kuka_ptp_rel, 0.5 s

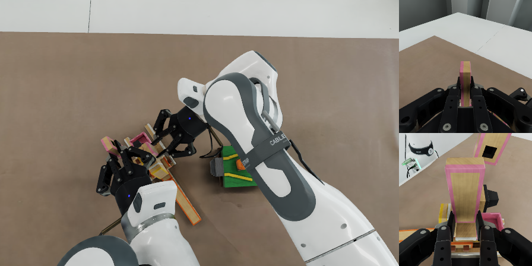R joints 33 34 -10 -80 63 94 -115, 510 97 191, -49 70 -52, 83 56 -1, 31. L joints -16 -15 -31 -129 61 116 -111, 501 175 295, 73 49 -47, 58 -82 4, 16. Camera 452 1 864, 15 -2 -99, 0 -100 2

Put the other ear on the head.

R: GRIP(0.0)
L: PTP_REL {A1 0.51, A2 3.60, A3 -6.12, A4 -2.91, A5 5.69, A6 -6.08, A7 -8.60}
L: GRIP(0.0)
